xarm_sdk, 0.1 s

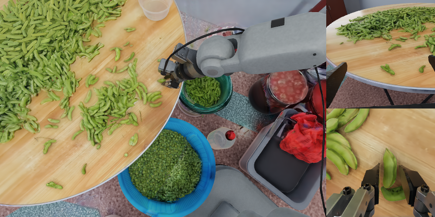R 549 -219 765, 36 19 -91, 47 -88 0, 28. L 418 351 906, 93 -21 -29, -22 -98 0, 100. Camera 356 -15 1517, 16 -16 -97, -70 -71 1
right.set_servo_cartesian([548.8, -219.2, 764.9, 179.9, -24.2, 28.3])
right.set_gripper_position(236)
left.set_servo_cartesian([418.5, 350.6, 905.5, 179.9, -73.3, -12.6])
left.set_gripper_position(850)

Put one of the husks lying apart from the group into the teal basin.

right.set_servo_cartesian([548.7, -220.5, 759.1, 180.1, -24.0, 28.0])
right.set_gripper_position(232)
